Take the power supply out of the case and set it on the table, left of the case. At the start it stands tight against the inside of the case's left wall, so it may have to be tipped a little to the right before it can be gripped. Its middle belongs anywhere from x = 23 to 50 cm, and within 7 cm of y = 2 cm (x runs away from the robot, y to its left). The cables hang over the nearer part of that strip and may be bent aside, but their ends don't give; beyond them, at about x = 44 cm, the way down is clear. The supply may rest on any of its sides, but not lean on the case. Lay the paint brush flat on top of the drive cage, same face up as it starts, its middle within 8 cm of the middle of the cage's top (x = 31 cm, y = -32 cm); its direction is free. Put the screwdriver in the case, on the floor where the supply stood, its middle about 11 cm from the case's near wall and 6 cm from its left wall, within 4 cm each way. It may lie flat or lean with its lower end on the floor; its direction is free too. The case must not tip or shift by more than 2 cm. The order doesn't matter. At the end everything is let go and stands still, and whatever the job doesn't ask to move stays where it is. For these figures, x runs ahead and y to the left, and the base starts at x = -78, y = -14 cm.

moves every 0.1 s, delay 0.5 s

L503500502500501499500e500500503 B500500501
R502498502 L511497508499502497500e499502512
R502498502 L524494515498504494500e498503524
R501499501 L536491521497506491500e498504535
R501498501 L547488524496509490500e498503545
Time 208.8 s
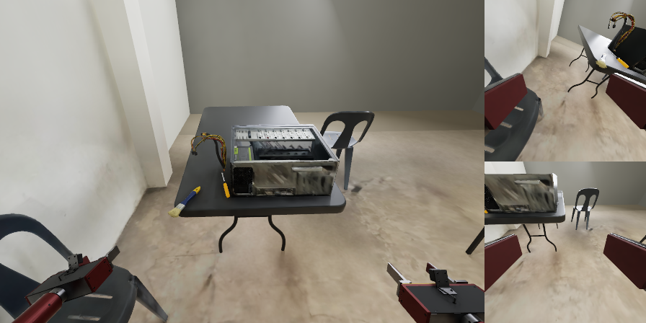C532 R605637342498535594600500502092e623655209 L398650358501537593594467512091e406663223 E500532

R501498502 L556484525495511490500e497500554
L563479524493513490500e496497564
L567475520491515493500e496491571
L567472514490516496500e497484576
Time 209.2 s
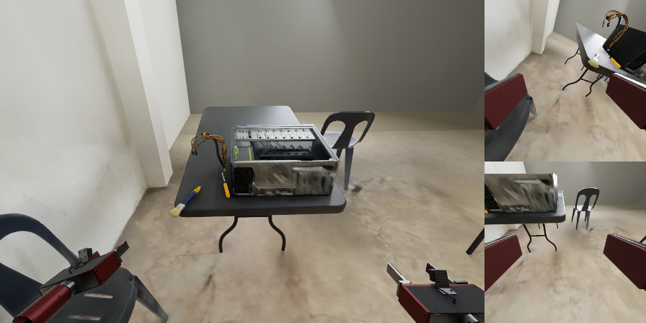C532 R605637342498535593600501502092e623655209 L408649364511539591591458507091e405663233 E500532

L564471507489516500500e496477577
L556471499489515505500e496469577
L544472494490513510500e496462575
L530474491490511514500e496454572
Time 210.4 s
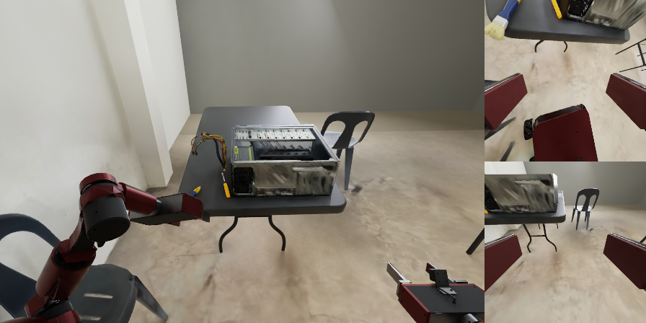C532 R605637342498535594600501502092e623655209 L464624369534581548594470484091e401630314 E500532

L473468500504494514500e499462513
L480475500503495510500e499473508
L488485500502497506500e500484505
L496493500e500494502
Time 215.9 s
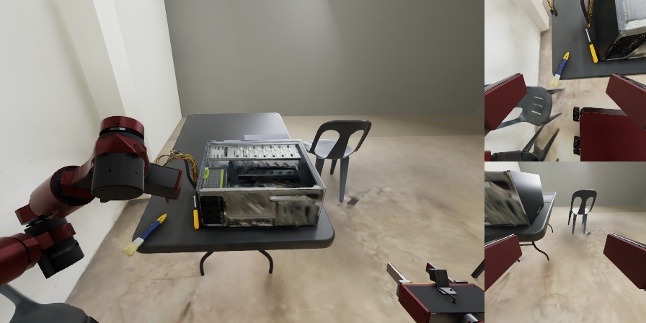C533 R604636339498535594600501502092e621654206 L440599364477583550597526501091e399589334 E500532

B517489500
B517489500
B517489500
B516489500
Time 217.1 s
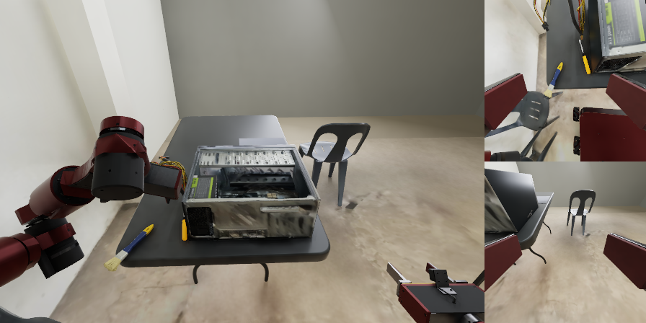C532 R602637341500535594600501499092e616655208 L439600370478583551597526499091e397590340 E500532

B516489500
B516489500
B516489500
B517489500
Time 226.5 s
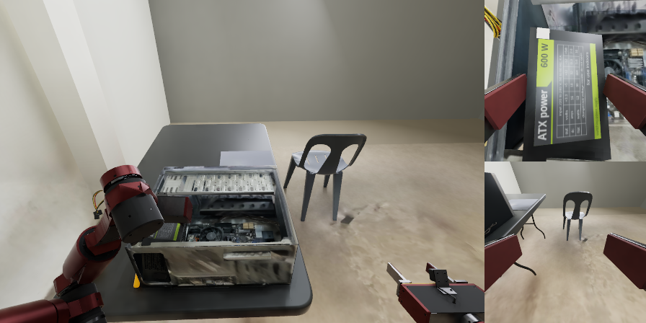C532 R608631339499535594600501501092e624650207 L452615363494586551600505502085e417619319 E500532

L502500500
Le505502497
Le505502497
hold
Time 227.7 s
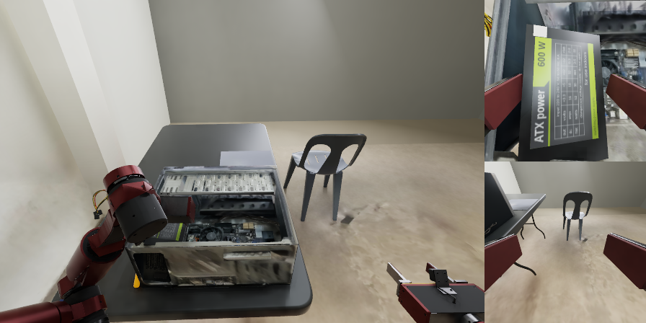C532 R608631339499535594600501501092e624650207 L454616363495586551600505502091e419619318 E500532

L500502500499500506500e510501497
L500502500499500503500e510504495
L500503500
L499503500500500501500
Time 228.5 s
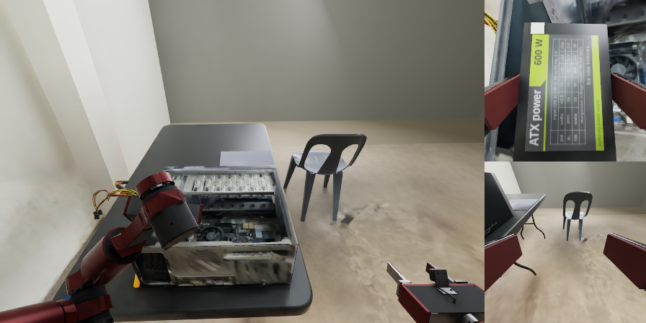C532 R608631339499535594600501501092e624650207 L454618363480584551598521503091e423618318 E500532

L500504499
L499503500
L499503500
hold
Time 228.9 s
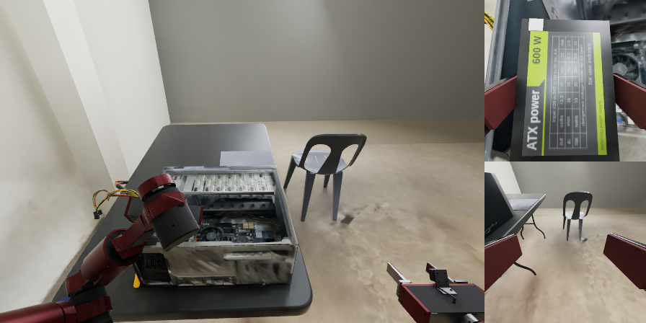C532 R608631339499535594600501501092e624650207 L454619364480584551598522503092e423619317 E500532

L500502500e507505494
L500503500e508507492
L500503500
L500503500
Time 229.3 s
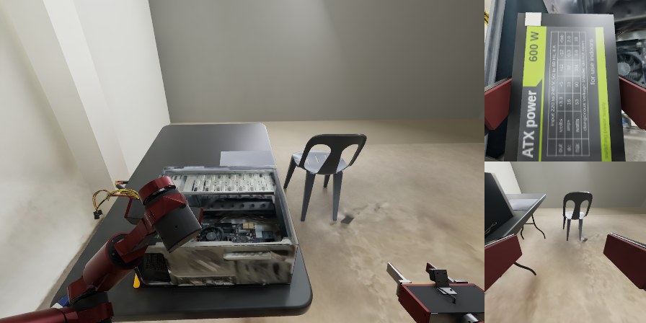C532 R608631339499535594600501501092e624650207 L454621363480584550598521503092e424622315 E500532

L500503500
L500502500
L499502500e506505494
L499503500e507506492
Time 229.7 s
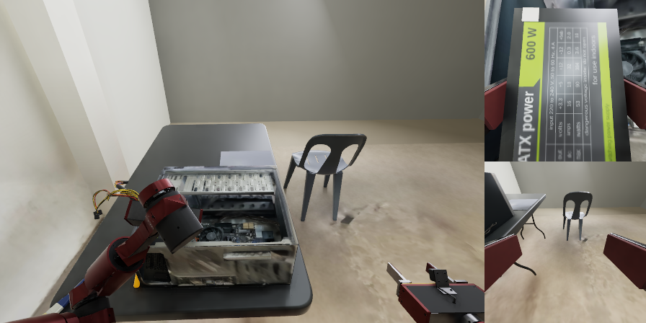C532 R608631339499535594600501501092e624650207 L454622364480584551598522503092e425623314 E500532

L500503499
L500503500
L499503500
L499502500
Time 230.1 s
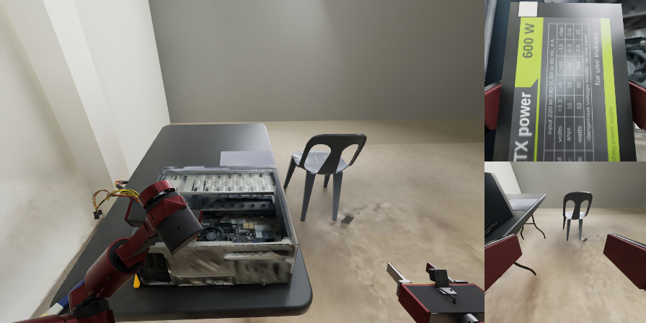C532 R608631339499535594600501501092e624650207 L453623364480584551598521503092e425624313 E500532

Le506503495
Le506503496
hold
hold
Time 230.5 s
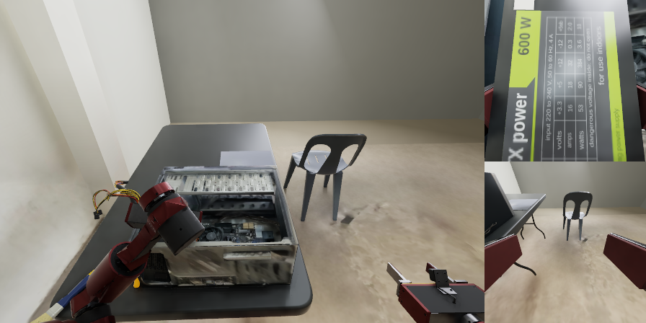C532 R608631339499535594600501501092e624650207 L453624364480584551598521503092e426626311 E500532

L500500499500500501460
L500500500500500501460
L500500500500500500460
L500500500500500500460
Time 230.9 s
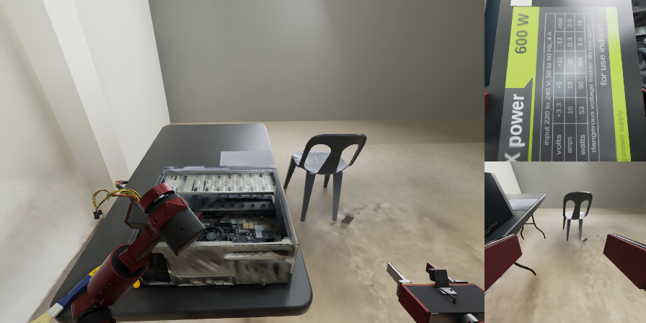C532 R608631339499535594600501501092e624650207 L453624364480584551598522503092e427627310 E500532

L500500500500500500460
L500497500
L500494500
L500491507
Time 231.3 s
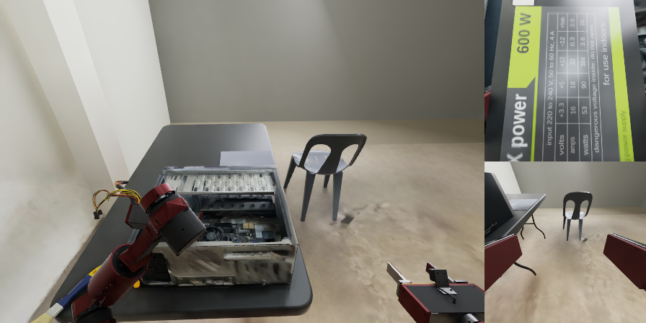C532 R608631339499535594600501501092e624650207 L453624364479584551597522503089e427626310 E500532

L500488515
L501478513501500497490
L501470508501501495490
L501460504501501494490
L500452502501500493490e519469516
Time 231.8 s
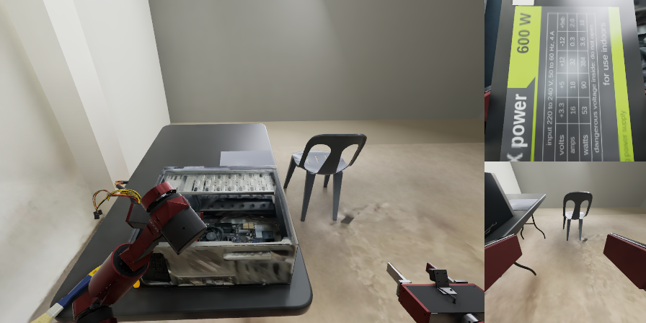C532 R608631339499535594600501501092e624650207 L453623365479584549597522503089e428625311 E500532

L501447502501500492490
L500445501500500492490
L498446503501500493490
L496448505501500493490
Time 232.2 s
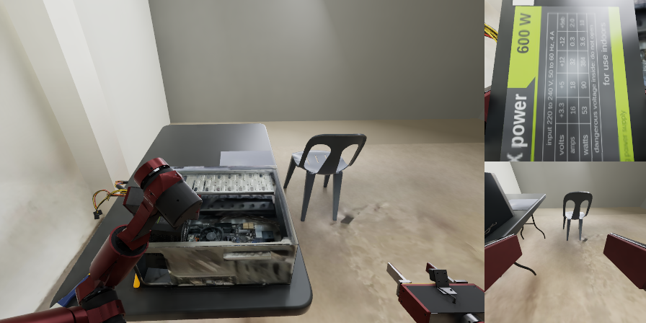C532 R608631339499535594600501501092e624650207 L453614368484585550598517503089e430618316 E500532

L493461509501501497490
L491473512
L495487507
L498496502
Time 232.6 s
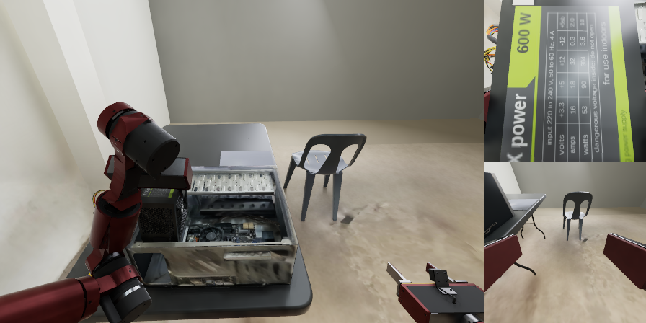C532 R608631339499535594600501501092e624650207 L453589369494586550600504504089e437601324 E500532

hold
hold
hold
L499499504e498499501
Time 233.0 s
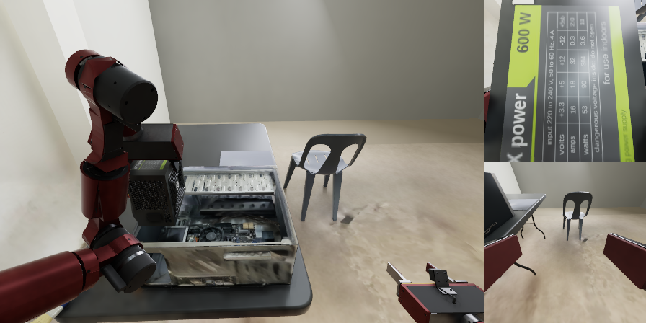C532 R608631339499535594600501501092e624650207 L450577373497586551600501503089e438590328 E500532

L496499515500500502490e492496504
L491498530500501504490e483492508
L485498543500502505490e475488511
L477499552500502506490e468485512
L469500558499502505490e463481513
L460502561499502503490e459478512
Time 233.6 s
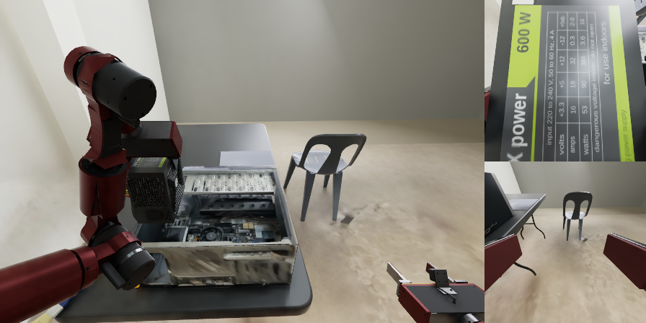C532 R608631339499535594600501501092e624650207 L450576376497586551600502502089e435588329 E500532

L452503561499501501490e456476510
L446503557499499499490e456474507
L441503551500498497490e458474504
L440502544500498495490e460476502
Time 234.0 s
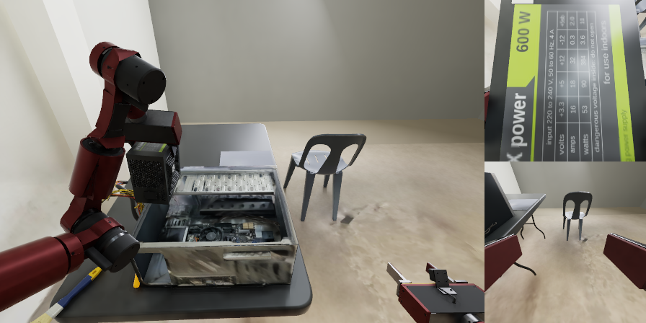C532 R608631339499535594600501501092e624650207 L443577394492586550600510499089e425584333 E500532

L443501535501497494490e465477500
L450500526502496495490e471482498
L462500518501497496490e478486498
L477499510501499497490e487491499
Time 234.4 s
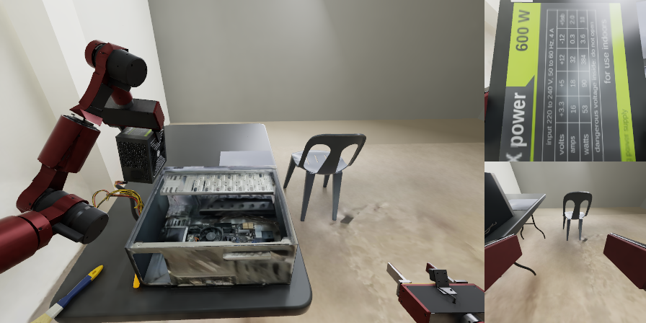C532 R608631339499535594600501501092e624650207 L419580423493587549600509497089e406573337 E500532

L492498503e495498499
hold
hold
hold
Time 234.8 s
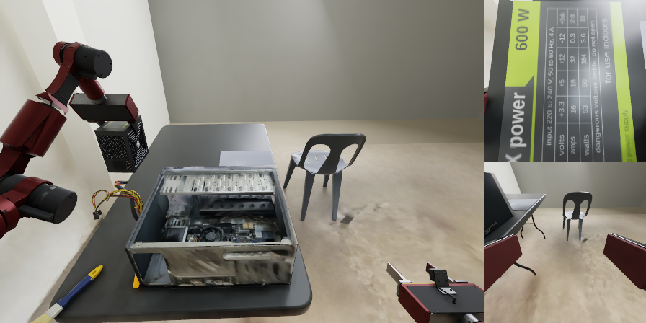C532 R608631339499535594600501501092e624650207 L398581435497587549600502502089e393565337 E500532

hold
L499513503e498508499
L497546508500499500490e493530497
L497582510e487552492
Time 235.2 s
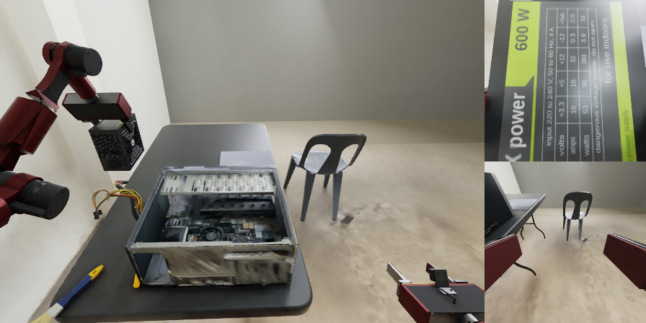C532 R608631339499535594600501501092e624650207 L396581436499586550600500502089e390567336 E500532

L499601505e484563486
L501596498e485558483
L501564496e490538487
L500526497e496515494
L500503500
hold
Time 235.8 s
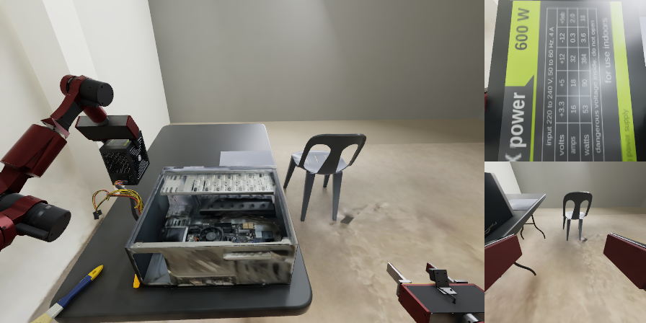C532 R608631339499535594600501501092e624650207 L396604440499586551600500503089e388578335 E500532

hold
hold
hold
L500501500
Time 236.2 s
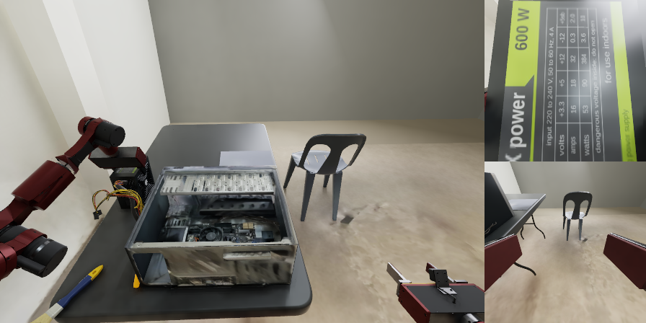C532 R608631339499535594600501501092e624650207 L396626438499587550600500503089e384592330 E500532

L500502500
L500503500
L500504500
L500503500
L500503500
L500503500
L500503499
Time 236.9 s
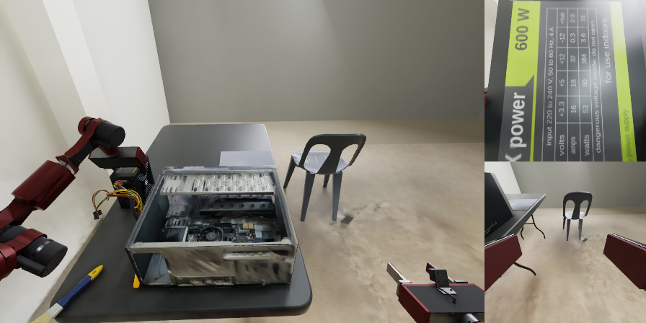C532 R608631339499535594600501501092e624650207 L396627439499587550600500503089e384592330 E500532

L500503500
L500504500
L500504500
L500504499
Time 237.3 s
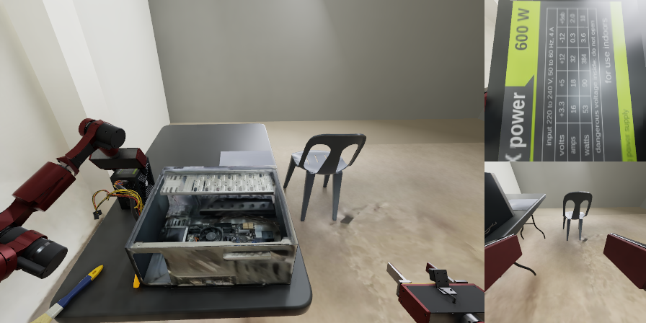C532 R608631339499535594600501501092e624650207 L396628439499586550600500503089e384593330 E500532

L500504499
L500505500
L500500500
L500500500
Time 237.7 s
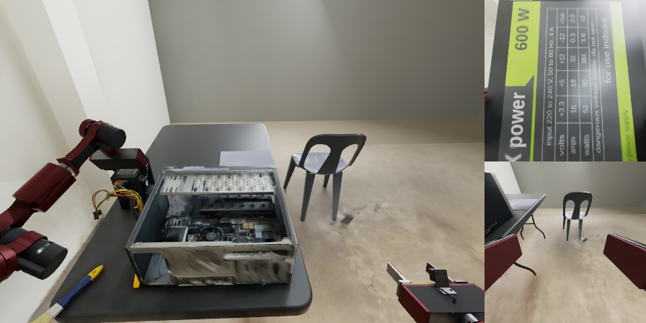C532 R608631339499535594600501501092e624650207 L397628439499586551600500503089e384594330 E500532

hold
hold
L500501499500500500514
hold
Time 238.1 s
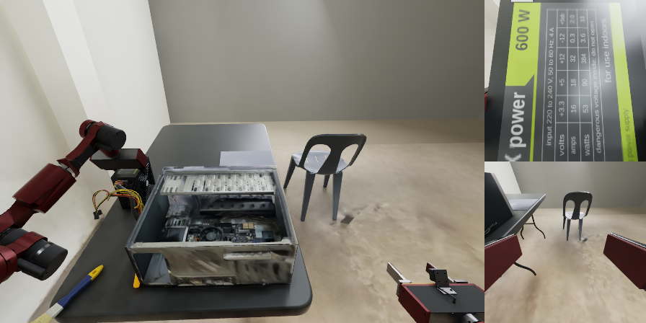C532 R608631339499535594600501501092e624650207 L397628439499586552600500502089e384594330 E500532

hold
hold
hold
hold
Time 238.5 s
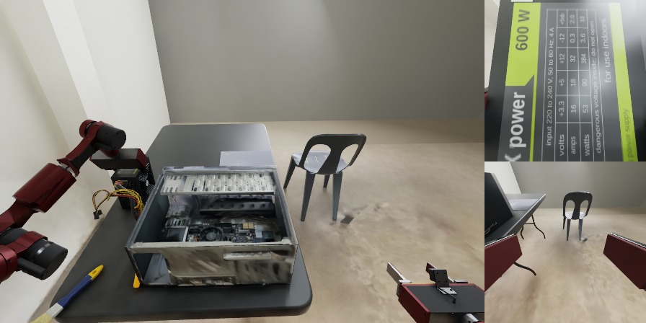C532 R608631339499535594600501501092e624650207 L397628440499586552600500503090e384594330 E500532

hold
L500490500
L500480500
L500472501
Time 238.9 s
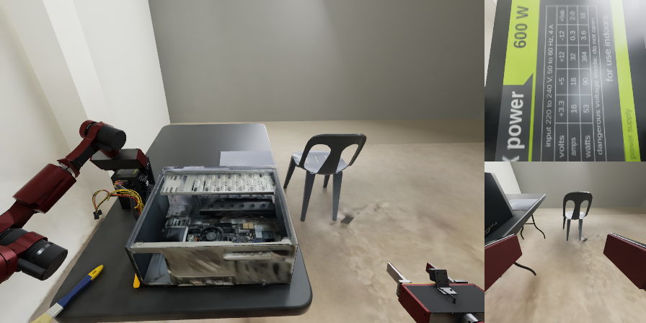C532 R608631339499535594600501501092e624650207 L397629439499586552600500503092e384593330 E500532

L500469501
L501467489
L501467478
L500471471
L501474466
L500482472500500500460
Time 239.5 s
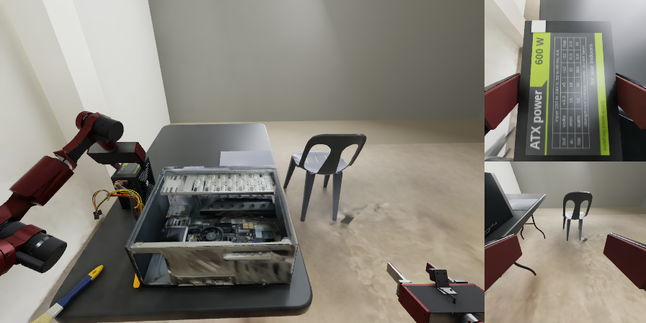C532 R608631339499535594600501501092e624650207 L396620440499586552600500503092e384590331 E500532

L500486479500500500460
L500493489500500500474
L500499498500500500486
hold
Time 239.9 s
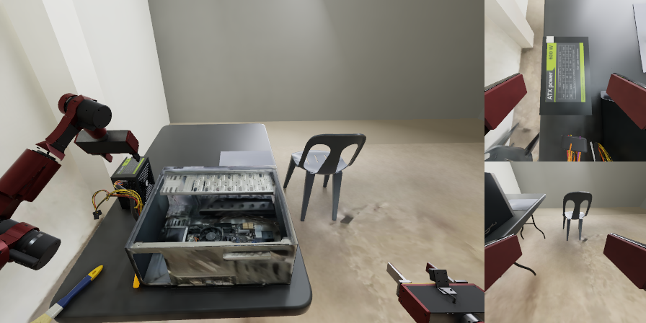C532 R608631339499535594600501501092e624650207 L397606429499586552600500503092e381589330 E500532

hold
hold
hold
L500501495499501499500e498501499
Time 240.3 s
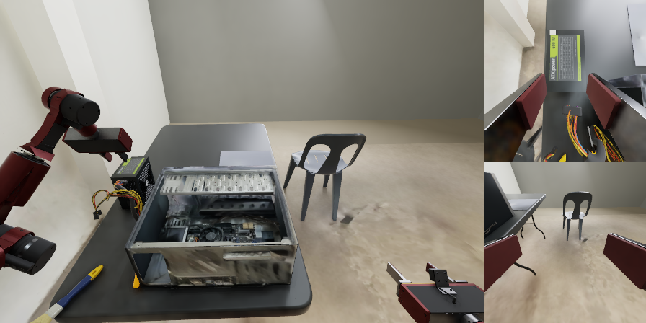C532 R608631339499535594600501501092e624650207 L397601422499585552600500502044e378591329 E500532

L500503482497503497500e491504495
L499505465494505496500e483509491
L496506449492508495500e477512486
L494506436490511496500e471514482
L490507425490513499500e468514479
L486506420490515501500e468514476
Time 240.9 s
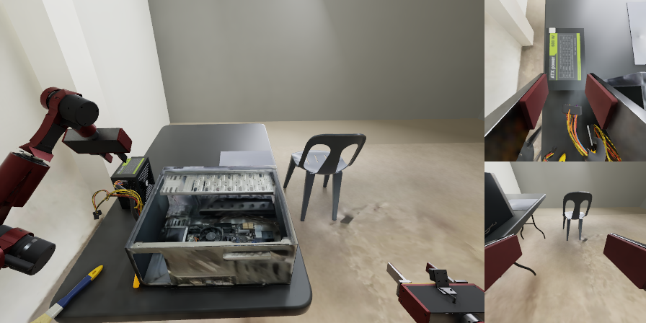C532 R608631339499535594600501501092e624650207 L397602420501586551600499501042e377591328 E500532

L482506419491516504500e469511476
L480506424492515507500e472509477
L479506435493513508500e477506480
L482504451495510507500e482504484
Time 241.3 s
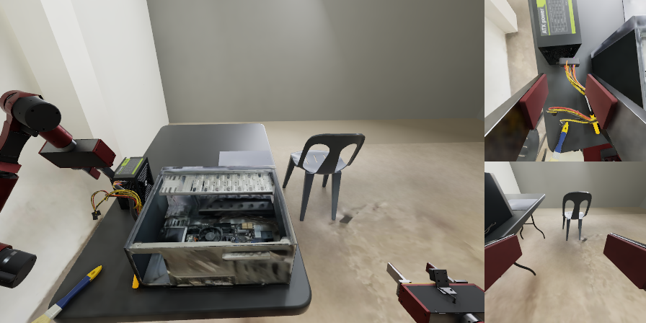C532 R608631339499535594600501501092e624650207 L395604391513592536599492485042e365597321 E500532

L488502471497506504500e489502490
L495501489e496501496
L499500498
hold
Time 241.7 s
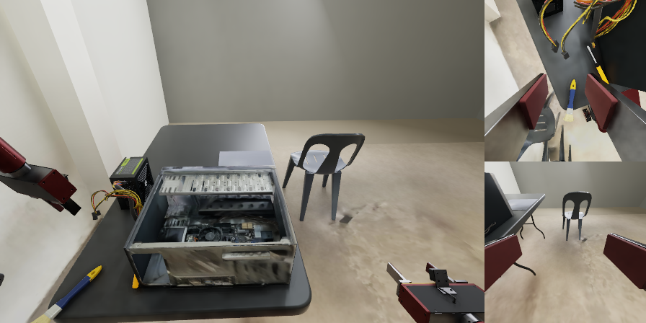C532 R608631339499535594600501501092e624650207 L386607359511597521593497464042e354601312 E500532

hold
hold
L501507500e502507497
L505525499501501500500e508524491
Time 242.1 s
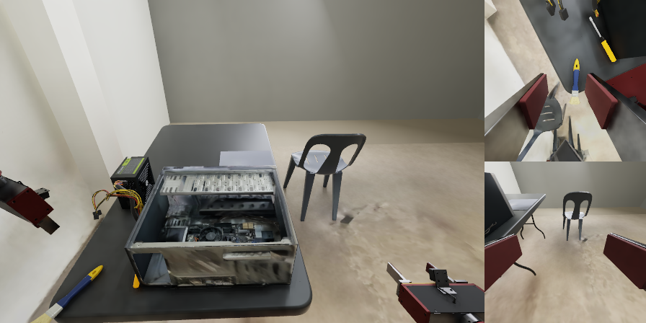C532 R608631339499535594600501501092e624650207 L383607351509598518591499459042e350602309 E500532

L508546496501502500500e515543480
L511561490500502499500e521556469
L510568482e524561458
L507568475e525558451
L504561471e523550449
L502547473498500501500e519536456
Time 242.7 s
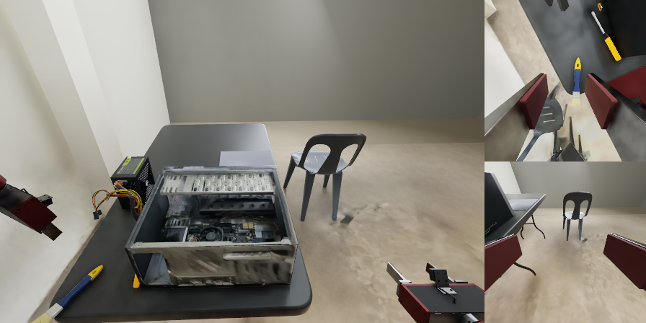C532 R608631339499535594600501501092e624650207 L384615351508598519591500458042e353609305 E500532

L500528482e512520472
L500511493e505508489
L500502498
hold
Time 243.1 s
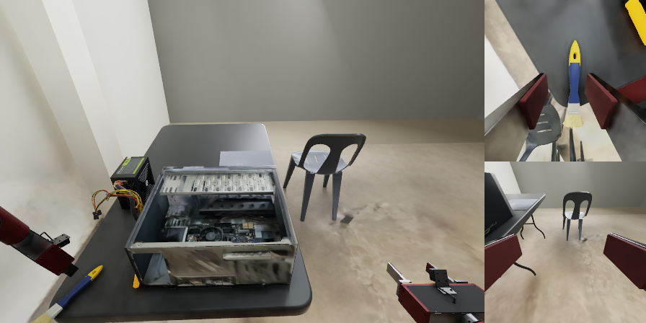C532 R608631339499535594600501501092e624650207 L387642343509598519590500457042e362632289 E500532

hold
hold
L501502501500500500494
L503503501500499500494
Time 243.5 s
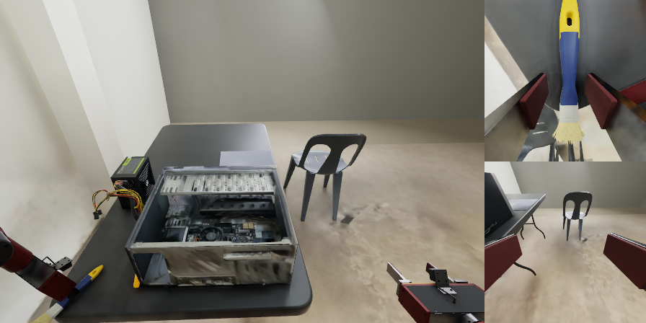C532 R608631339499535594600501501092e624650207 L388652337509598518590500457042e366641278 E500532

L503503501
L502503501
L501502501
L501501500
L501502500
L500503500
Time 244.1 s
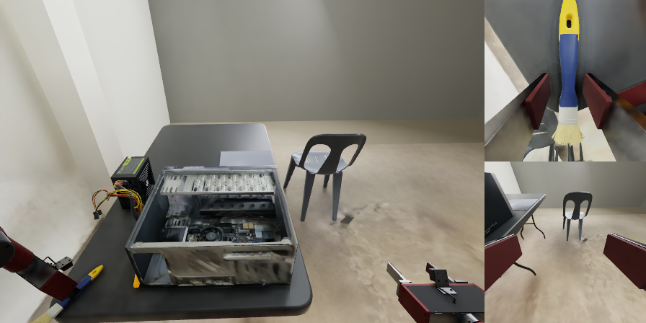C532 R608631339499535594600501501092e624650207 L388653337509598518590500457037e367642278 E500532

L500503500
L500503500
L500503500
L500503500
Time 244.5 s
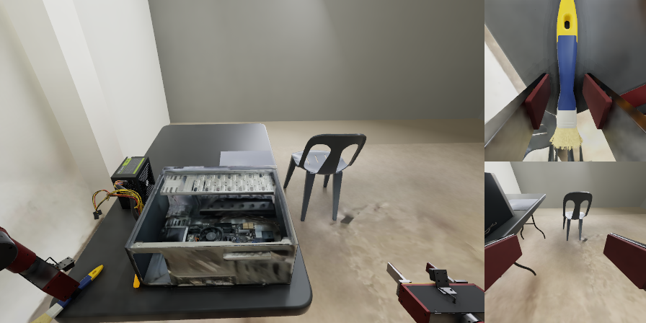C532 R608631339499535594600501501092e624650207 L389654337509598519590500457036e367642277 E500532

L500503500
L500503500
hold
L500500500500500500463
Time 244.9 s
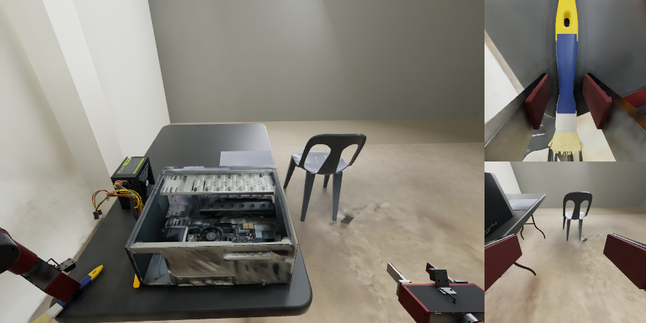C532 R608631339499535594600501501092e624650207 L389655337509598519591500457036e367643276 E500532

L500500500500500500463
L500500500500500500481
L500500500500500500481
L500500500500500500481
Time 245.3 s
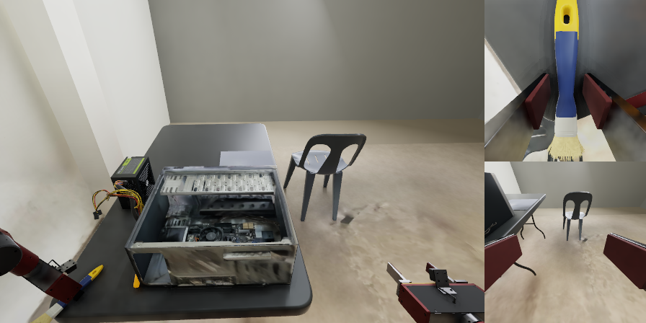C532 R608631339499535594600501501092e624650207 L389656337509598519591500457036e367643275 E500532

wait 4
L502494504501500499490e498497505
L507477513502501497490e494487522
L513456523502501496490e490473543
L515438528503501497490e487458557
L513426526503502498490e484446561
L509420520503501499490e483436558
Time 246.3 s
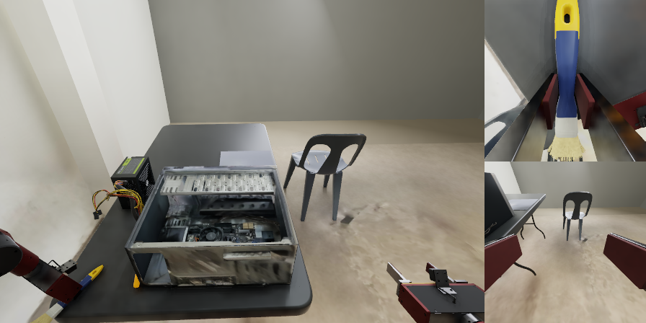C532 R608631339499535594600501501092e624650207 L389656338509598519590500457019e367642277 E500532

L505421511e484433549
L500431504502500502490e486437537
L497445500502500503490e489448526
L497467498e494468514
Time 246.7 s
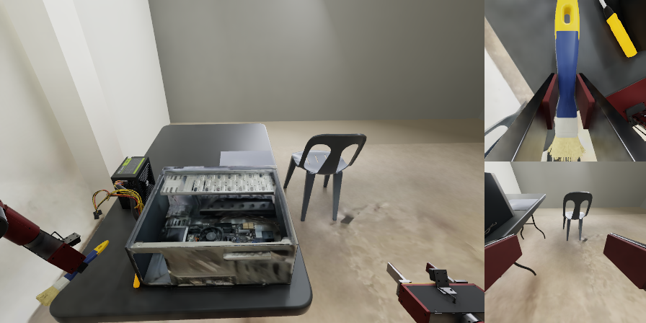C532 R608631339499535594600501501092e624650207 L395636347515596522590496456019e363629294 E500532

L499487499e498488505
L500497500
hold
hold
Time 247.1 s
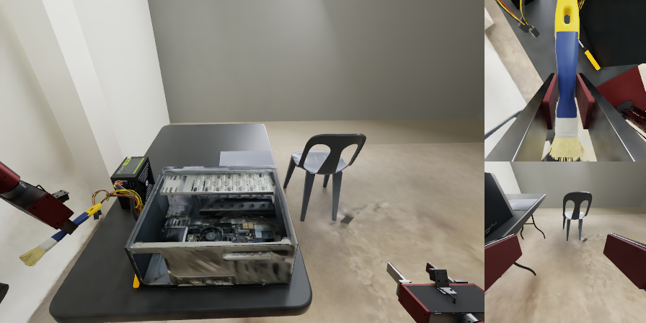C532 R608631339499535594600501501092e624650207 L397605351514596524590498456019e357604312 E500532

hold
L502500502e502500501
L509500508500501499490e506499504
L518500516499503497490e512499508
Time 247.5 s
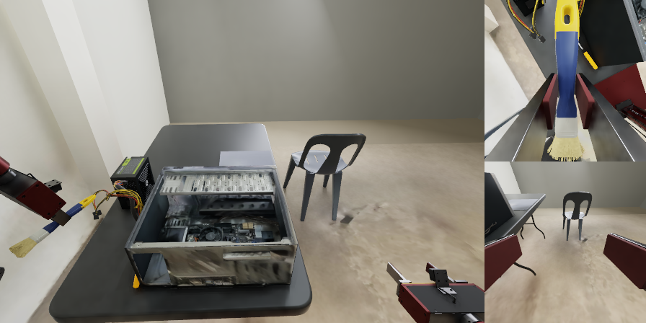C532 R608631339499535594600501501092e624650207 L396600350513596525590499456019e356597316 E500532

L526500523498505495490e518497512
L534499529497506495490e523496515
L541500534497507495490e528493518
L546501538498508494490e532492519
L550502540498509495490e537490519
L555503541499509496490e541487520
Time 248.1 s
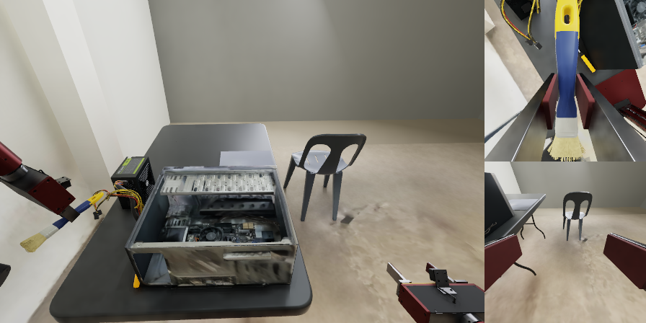C532 R608631339499535594600501501092e624650207 L401600355516596522589496454019e359597318 E500532

L558504541500509498490e543485519
L557507540500510500490e545482517
L557509537501511501490e546480515
L555510533502510503490e545479512
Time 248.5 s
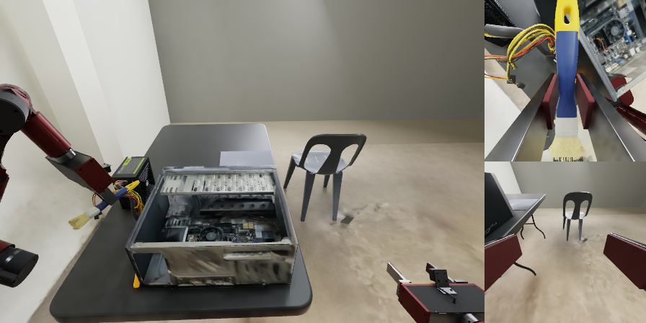C532 R608631339499535594600501501092e624650207 L422601373527595515581486443019e374593326 E500532

L551510530503510504490e545478509
L547510526504510505490e544478506
L542510522505510507490e540478504
L536509519505510507490e538479502
